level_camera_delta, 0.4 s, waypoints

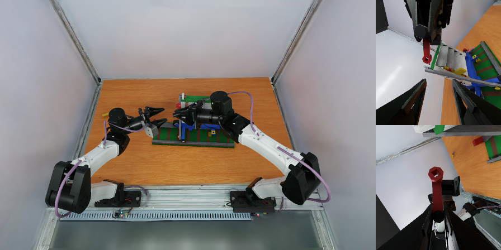R -35 633 438, -93 25 28, 12 90 -43, 16. L -108 690 469, 91 3 41, 15 90 -42, 48. Camera 944, 0 85 52, 100 0 0

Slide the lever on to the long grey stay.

R481530501496498499484 L500500500500500500501
